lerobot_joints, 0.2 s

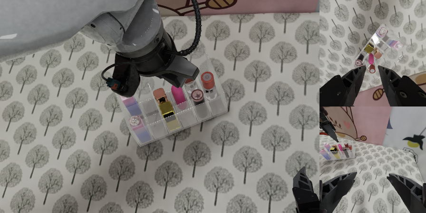R joints -117 -78 123 -135 -2 50 48, 363 -304 132, 79 20 -58, 27 -96 2, 79. L joints -13 -90 34 -62 17 -50 -42, 512 -50 117, 14 -5 -99, 42 91 1, 29. Camera 170 -217 713, 42 26 -87, 14 -97 -21
{"right_j1.pos": -116.9, "right_j2.pos": -78.1, "right_j3.pos": 123.3, "right_j4.pos": -134.8, "right_j5.pos": -2.5, "right_j6.pos": 50.1, "right_j7.pos": 47.5, "right_grip.pos": 100, "left_j1.pos": -13.3, "left_j2.pos": -90.0, "left_j3.pos": 33.9, "left_j4.pos": -61.6, "left_j5.pos": 17.2, "left_j6.pos": -49.8, "left_j7.pos": -42.2, "left_grip.pos": 37}

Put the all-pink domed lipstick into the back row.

{"right_j1.pos": -116.9, "right_j2.pos": -78.1, "right_j3.pos": 123.3, "right_j4.pos": -134.8, "right_j5.pos": -2.5, "right_j6.pos": 50.1, "right_j7.pos": 47.5, "right_grip.pos": 100, "left_j1.pos": -11.9, "left_j2.pos": -89.4, "left_j3.pos": 32.1, "left_j4.pos": -59.9, "left_j5.pos": 29.7, "left_j6.pos": -56.5, "left_j7.pos": -32.4, "left_grip.pos": 38}
